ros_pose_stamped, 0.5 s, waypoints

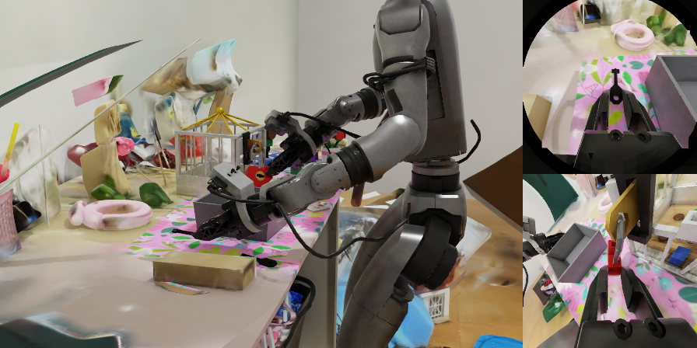R 246 24 62, 55 69 -47, 53 -72 -45, 16. L 284 297 25, 88 -13 -46, -14 -99 2, 17. Camera -66 1226 368, 26 -94 -24, -96 -26 0
right_pose: {position: {x: 0.2464, y: 0.0243, z: 0.0617}, orientation: {x: -0.844, y: -0.157, z: -0.386, w: 0.338}}
right_gripper: {position: 0.0159}
left_pose: {position: {x: 0.2842, y: 0.2965, z: 0.0252}, orientation: {x: 0.853, y: -0.056, z: 0.517, w: 0.043}}
left_gripper: {position: 0.0174}

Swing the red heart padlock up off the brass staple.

right_pose: {position: {x: 0.2469, y: 0.0188, z: 0.0572}, orientation: {x: -0.850, y: -0.153, z: -0.384, w: 0.326}}
right_gripper: {position: 0.0000}
left_pose: {position: {x: 0.2832, y: 0.2898, z: 0.0118}, orientation: {x: 0.851, y: -0.064, z: 0.520, w: 0.048}}
left_gripper: {position: 0.0000}
